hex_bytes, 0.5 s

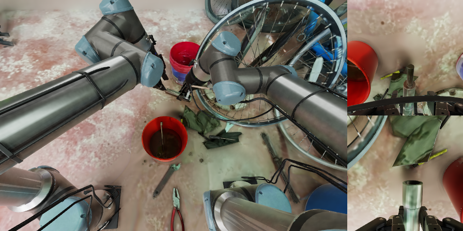R 48 557 380, -36 93 7, -22 -2 -97, 27. L -24 498 400, 40 91 -8, 20 0 98, 50. Camera 743, 3 89 45, 100 -3 0

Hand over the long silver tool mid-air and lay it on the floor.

80C80A8008067F4805FFD8008008008008008006E0
